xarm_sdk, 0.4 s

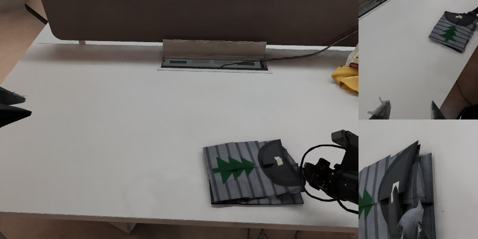R 376 -288 60, 69 44 -58, 3 -81 -58, 12. L 305 243 287, 50 -67 -55, -80 -60 1, 36. Camera -33 -36 608, 71 5 -70, 7 -100 0
right.set_servo_cartesian([376.4, -287.8, 59.8, -135.0, -35.1, -27.7])
right.set_gripper_position(117)
left.set_servo_cartesian([305.2, 243.2, 287.2, 178.6, -56.8, -51.7])
left.set_gripper_position(352)

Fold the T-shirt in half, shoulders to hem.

right.set_servo_cartesian([377.8, -287.8, 62.3, -134.8, -36.2, -27.5])
right.set_gripper_position(0)
left.set_servo_cartesian([305.2, 243.2, 287.3, 178.5, -56.8, -51.5])
left.set_gripper_position(357)
